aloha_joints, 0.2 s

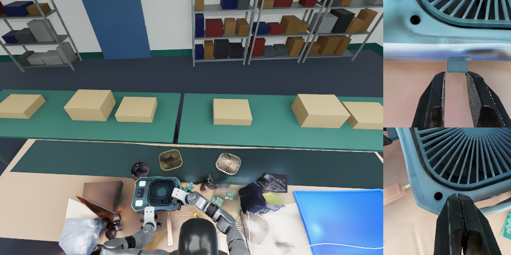R joints -66 -4 46 27 22 50 28, 309 124 63, 19 65 -73, 96 -28 1, 0. L joints -30 91 -79 -26 -91 -17 33, 244 245 34, 70 4 -72, 7 -100 1, 19. Camera -61 10 1081, 67 3 -74, 2 -100 -2
[-0.518, 1.585, -1.373, -0.459, -1.585, -0.303, 0.573, 0.23, -1.148, -0.065, 0.798, 0.466, 0.389, 0.877, 0.489, 0.00]

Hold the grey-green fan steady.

[-0.520, 1.580, -1.371, -0.458, -1.584, -0.300, 0.574, 0.00, -1.135, -0.064, 0.806, 0.471, 0.389, 0.887, 0.487, 0.00]
